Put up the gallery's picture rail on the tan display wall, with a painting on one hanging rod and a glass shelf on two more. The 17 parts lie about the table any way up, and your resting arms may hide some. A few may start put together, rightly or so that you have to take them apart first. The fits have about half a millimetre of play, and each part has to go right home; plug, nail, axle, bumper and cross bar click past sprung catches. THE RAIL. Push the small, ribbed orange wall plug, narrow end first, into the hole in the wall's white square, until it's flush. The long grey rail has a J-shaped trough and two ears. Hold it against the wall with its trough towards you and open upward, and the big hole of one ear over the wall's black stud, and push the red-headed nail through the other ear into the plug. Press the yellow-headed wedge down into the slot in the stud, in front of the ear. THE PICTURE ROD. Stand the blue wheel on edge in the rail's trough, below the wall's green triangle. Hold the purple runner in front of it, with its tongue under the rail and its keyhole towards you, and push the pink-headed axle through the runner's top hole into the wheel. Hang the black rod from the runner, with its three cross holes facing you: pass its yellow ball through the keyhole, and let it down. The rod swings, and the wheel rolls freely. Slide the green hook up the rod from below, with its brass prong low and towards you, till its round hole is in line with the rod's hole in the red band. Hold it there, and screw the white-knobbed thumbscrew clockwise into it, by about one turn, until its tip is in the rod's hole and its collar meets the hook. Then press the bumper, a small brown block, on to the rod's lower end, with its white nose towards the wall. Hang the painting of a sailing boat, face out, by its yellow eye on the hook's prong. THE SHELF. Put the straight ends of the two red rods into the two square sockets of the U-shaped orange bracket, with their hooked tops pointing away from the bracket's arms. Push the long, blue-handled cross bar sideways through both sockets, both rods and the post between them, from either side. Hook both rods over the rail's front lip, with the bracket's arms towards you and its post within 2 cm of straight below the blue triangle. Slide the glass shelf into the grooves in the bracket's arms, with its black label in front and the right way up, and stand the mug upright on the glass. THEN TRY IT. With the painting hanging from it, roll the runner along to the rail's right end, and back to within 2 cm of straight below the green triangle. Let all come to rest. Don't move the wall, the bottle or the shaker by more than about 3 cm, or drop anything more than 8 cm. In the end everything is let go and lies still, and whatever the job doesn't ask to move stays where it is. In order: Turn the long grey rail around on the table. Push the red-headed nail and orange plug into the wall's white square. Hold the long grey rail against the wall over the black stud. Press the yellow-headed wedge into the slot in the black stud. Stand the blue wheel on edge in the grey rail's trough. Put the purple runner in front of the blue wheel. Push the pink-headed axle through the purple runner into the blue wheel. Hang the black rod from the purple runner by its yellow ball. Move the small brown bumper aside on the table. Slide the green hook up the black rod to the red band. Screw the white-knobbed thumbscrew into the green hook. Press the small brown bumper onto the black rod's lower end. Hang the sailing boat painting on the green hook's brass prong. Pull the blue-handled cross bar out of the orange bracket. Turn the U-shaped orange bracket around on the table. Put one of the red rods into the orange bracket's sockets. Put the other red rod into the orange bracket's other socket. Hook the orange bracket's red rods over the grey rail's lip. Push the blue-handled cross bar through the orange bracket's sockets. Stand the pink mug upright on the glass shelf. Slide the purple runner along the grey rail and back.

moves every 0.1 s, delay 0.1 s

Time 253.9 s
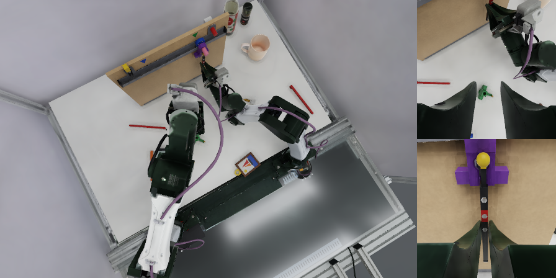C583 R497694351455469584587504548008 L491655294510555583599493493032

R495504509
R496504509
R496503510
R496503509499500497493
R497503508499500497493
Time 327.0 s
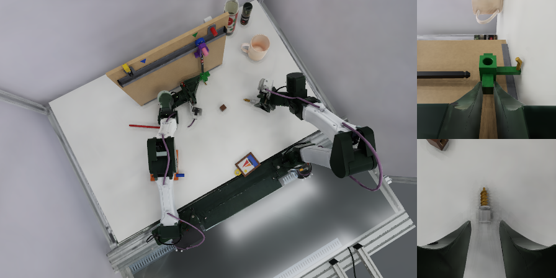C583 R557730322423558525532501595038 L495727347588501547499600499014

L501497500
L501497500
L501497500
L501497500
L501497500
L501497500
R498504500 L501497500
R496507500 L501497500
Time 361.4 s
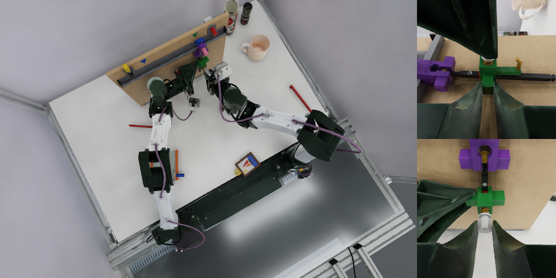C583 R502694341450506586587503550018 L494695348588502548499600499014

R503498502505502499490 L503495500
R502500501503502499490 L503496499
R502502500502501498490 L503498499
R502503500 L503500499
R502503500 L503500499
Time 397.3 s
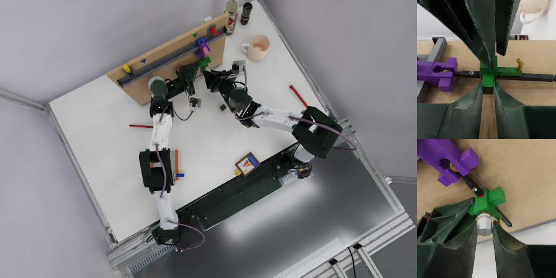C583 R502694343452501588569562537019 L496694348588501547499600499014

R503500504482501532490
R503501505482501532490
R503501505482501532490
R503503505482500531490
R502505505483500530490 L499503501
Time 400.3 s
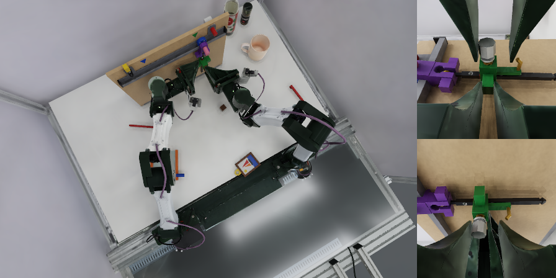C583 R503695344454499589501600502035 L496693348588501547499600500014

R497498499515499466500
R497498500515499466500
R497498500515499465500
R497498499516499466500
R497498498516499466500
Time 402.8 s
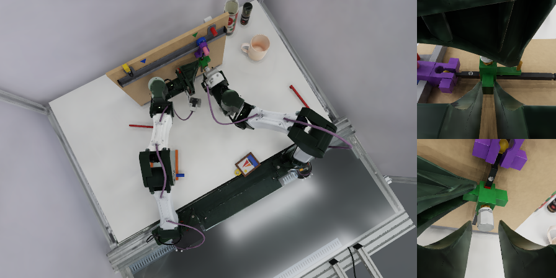C583 R503697343452505588584472547035 L496693348588500547499600500014

R496485501507500494500
R495485501505500497500
R494485500504500499500
R494485500503500500500
R495488499
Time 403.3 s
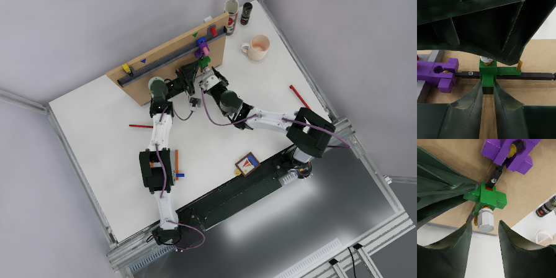C583 R502695344453503588581462545035 L496693348588501547499600499014

R497494499
hold
hold
hold
hold
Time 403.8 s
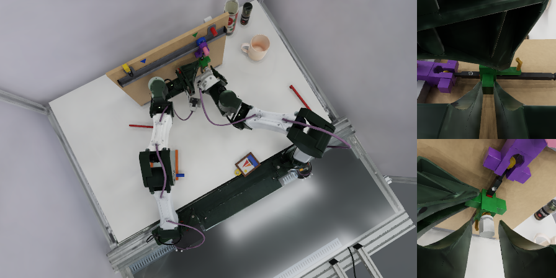C583 R502694344452503588580461545035 L496693348588501547499600499014

R500498500
R500498500
R500498500
R500498500
R500498500
R500498500
R500498500 L501499500
R500498500 L503498500
L503498500
L501498500
L501498500
L501498500
L501498500
L501498500
L501498500
L501498500
L501498500
L500498500
L500497500
L500497500
L500497500
R503498499497500507500 L500497500
R505497498493500514500 L500497500
R505497498489500521500 L500497500
R506500499487500524500 L500497500
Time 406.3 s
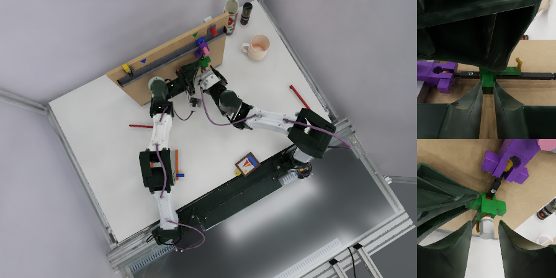C583 R501692343452501588584471546035 L496694348588501547499600499014

R505507499485499524500 L500497500
R507515501484500523500 L500497500
R506517501483499523500 L500497500
R505516499483499524500 L500498500
R505513499484498525500 L500498500
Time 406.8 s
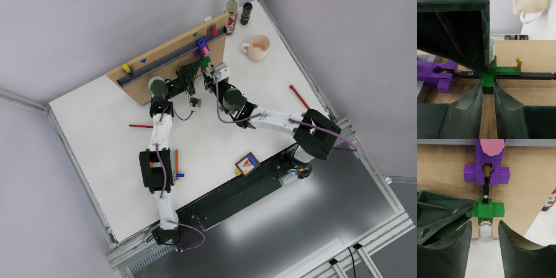C583 R502690343453500588588501547035 L496694348588501547499600499014

R505512499484498525500 L500498500
R504512499484498525500 L500498500
R504510499484499526500
R504509499484499526500
R504509499485499527500
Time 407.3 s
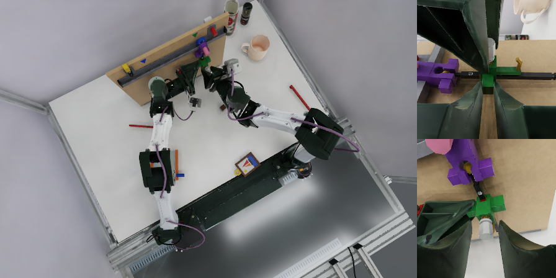C583 R502692343453502588582538543035 L496693348588501547499600499014

R504508499485499527500
R504508499485499527500
R504508499485499527500
R504508499485499527500
R505509499485499526500
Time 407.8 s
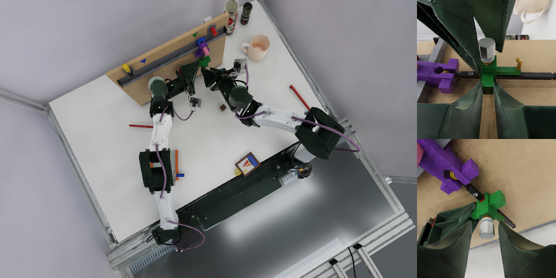C583 R502692343454501589566568533035 L496693348588501547499600499014

R504510500485499526500
R504511500485498526500
R504511500485499526500
R504514499488499518465
R503515499492499511465
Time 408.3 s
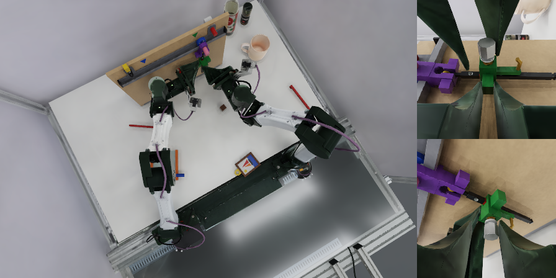C583 R503691344455501589542588521022 L496692348588501547499600500014

R500513498496498506478 L500502500
R500512498497498504483 L500504500
R500512498497498503484 L500504500
R500512498498498503484 L500504500
R499512498502498495490 L500504500
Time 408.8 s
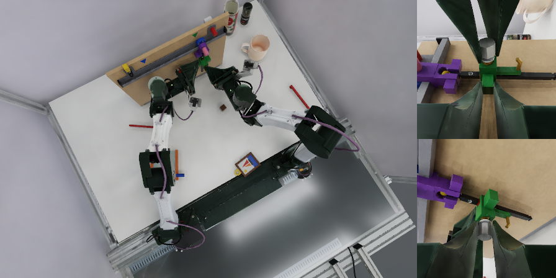C583 R504691344455501589538590519017 L496692347588501547499600500014

R498511497506498486490 L500504501
R498510497509498478490 L500504500
R499509497512498471490 L500504500
R499509497514498467490 L500504500
R498509497515499464490 L500504500
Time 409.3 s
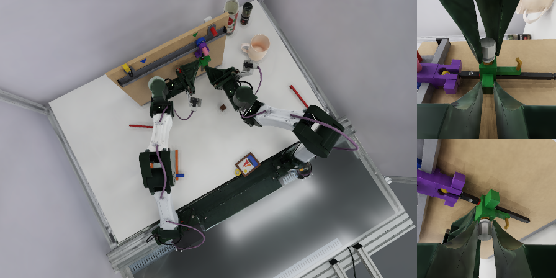C583 R504691344454498589545586526017 L496692348588501547499600501014

R498509497515499463490 L499503500
R498508497515500463490
R499508497514500462490
R499508497514501462490
R499508497514501462490
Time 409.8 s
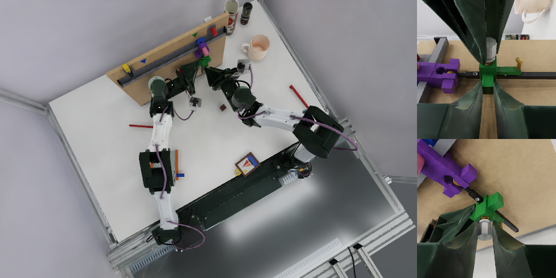C583 R503691344453496588569560540018 L496693348588501547499600499014

R500508497514501462490
R500509497513500461490
R500509497513501461490
R500510497513501461490
R501510497513501461490
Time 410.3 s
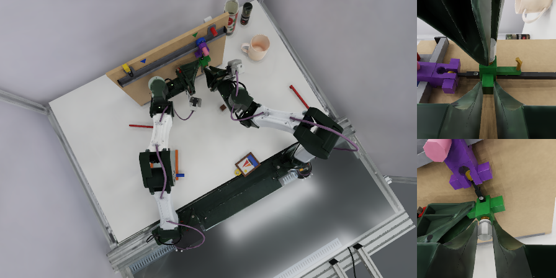C583 R503690344452496588584529547018 L496692348588501547499600500014

R501511497513501461490 L501503500
R502512497513501461490 L501503500
R501512497513501461490 L501504500
R501513498514501461490 L500504500
R501513498514502461490 L500504500
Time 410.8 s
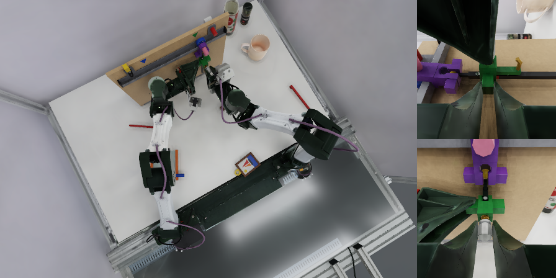C583 R502690343451496587587497549018 L496692348588500547499600501014

R501513499514502462490 L500504500
R501513500510502469490 L500504500
R501512501506502477490 L500504500
R502511502503502483490 L500502500
R502510502501502487490
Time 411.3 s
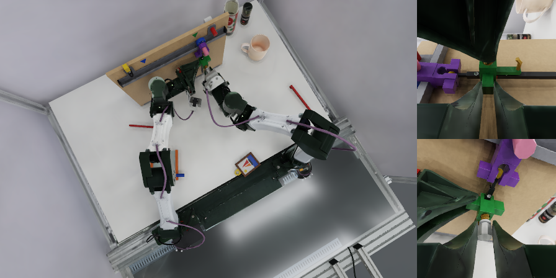C583 R502690342450497587582468547018 L496692348588500547499600500014

R501510502500502488490
R501510502500502489490
R502510502499503490490
R502510501499502492490
R503509500498502494490
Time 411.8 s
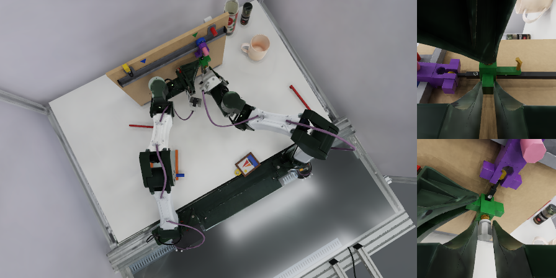C583 R502690342451500587580461545018 L496693348588501547499600500014

R503509500498501496490
R503507500
R502505500 L500497500
R502504500 L500496500
R502503500 L500495500
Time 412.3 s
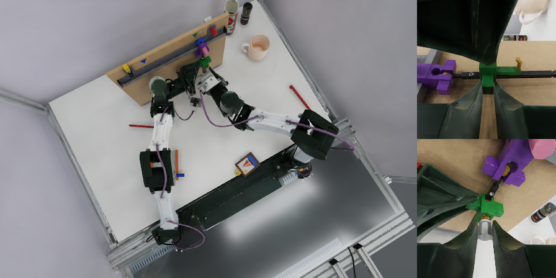C583 R502692342451502587579459545018 L496694348588502547499600498014

R501503500 L500495500
R502503500 L500495500
R502503500 L500495500
R501503500 L500495500
R501503500 L500495500
R501503500 L500495500
R501503500 L500495500
R501503500 L500495500
R501503500 L500495500
R501503500 L500496500
R501502500 L498496500
R501501500 L497495500
R501500499 L497495500
R500499499 L497495500
R500498499 L497495500
R501497500 L497495500
R501497500 L497495500
R501497500 L497495500
R500497499 L497496500
R500497500 L497495500
R500497500 L497496501
R500498500 L497496501
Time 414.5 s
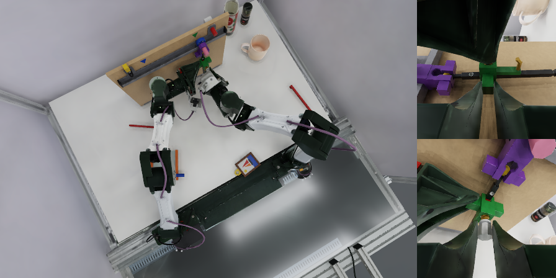C583 R502692342451503587579459546018 L496694348589502546499600498014

R499498500 L497496501
R499498500 L497496501
R500498500 L497496501
L498497501
L498497501
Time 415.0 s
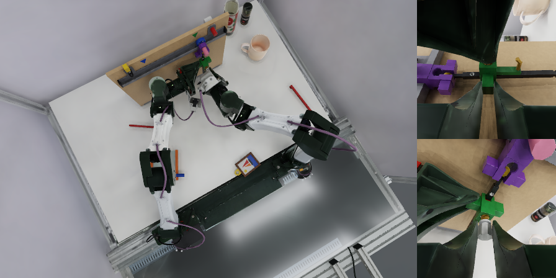C583 R502691342451503587579459546017 L496694347589501546499600499014

L498498501
L498498501
L499498501
L498498501
L498498501
L499498501
L499498501
L499499501
hold
R501500501497501507490
R502500502494501514490
R503500503490501520490
R504499503489501523490
R504500504488500524490
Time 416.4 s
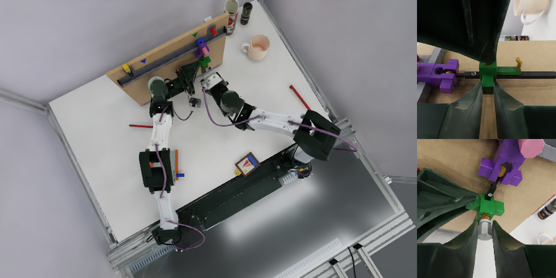C583 R502691342451502587584474547017 L496693347589501546499600500014

R505501504488500525490
R505502504487500525490
R505502504487501525490
R505502505487501525490
R505502505487501525490
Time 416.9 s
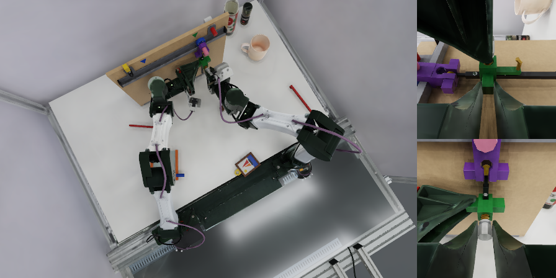C583 R502690342451501587587503549018 L496693348589501546499600500014

R506503504488500525490
R506503504488501524490 L501502500
R506503504488501524490 L501501499
R506503505488501524490 L501501499
R506504505488501524490 L501501499
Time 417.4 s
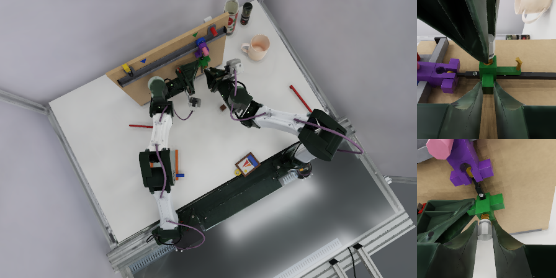C583 R503691343452501588581539544018 L496693348588501547499600500014

R506504505488501524490 L501502499
R506504505488501524490 L501501499
R506504505488501524490
R505504505492501517490
R505503505495501510490 L501502500
